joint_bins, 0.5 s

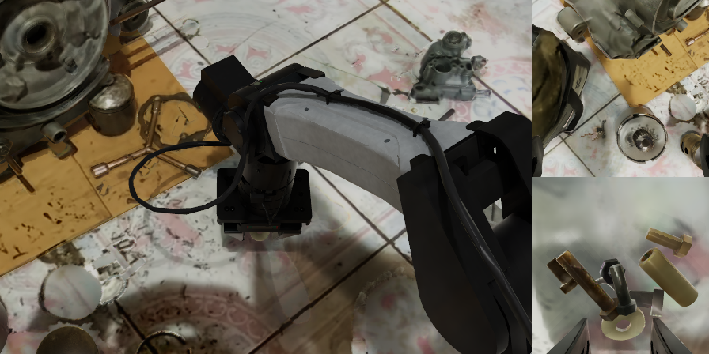R joints 33 124 90 -56 0 33, 338 -61 13, 0 1 -100, -1 -100 -1, 38. L joints 12 78 97 -84 7 11, 275 316 300, 44 -4 -90, -2 -100 3, 98. Camera -9 -5 714, 51 -8 -85, -4 -100 7

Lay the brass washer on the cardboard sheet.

128 128 128 128 127 128 77 128 128 128 128 128 128 255
